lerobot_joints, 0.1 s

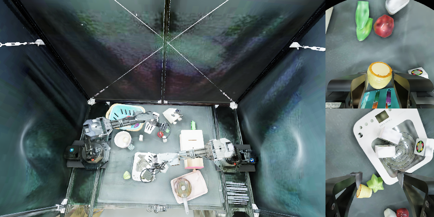R joints 8 26 -14 -1 66 -48, -68 44 110, -1 18 -98, 55 82 15, 58. L joints 24 20 2 4 67 44, 194 79 91, 7 0 -100, -92 38 -6, 31. Camera -208 12 1220, 44 -1 -90, 2 -100 2
{"right_j1.pos": 7.7, "right_j2.pos": 26.3, "right_j3.pos": -13.8, "right_j4.pos": -0.5, "right_j5.pos": 65.6, "right_j6.pos": -47.6, "right_grip.pos": 99, "left_j1.pos": 24.0, "left_j2.pos": 19.9, "left_j3.pos": 1.5, "left_j4.pos": 4.0, "left_j5.pos": 67.0, "left_j6.pos": 43.9, "left_grip.pos": 52}

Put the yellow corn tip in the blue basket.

{"right_j1.pos": 4.4, "right_j2.pos": 30.3, "right_j3.pos": -21.4, "right_j4.pos": 3.9, "right_j5.pos": 67.7, "right_j6.pos": -50.3, "right_grip.pos": 100, "left_j1.pos": 23.2, "left_j2.pos": 6.0, "left_j3.pos": 7.9, "left_j4.pos": 3.8, "left_j5.pos": 73.4, "left_j6.pos": 46.0, "left_grip.pos": 0}
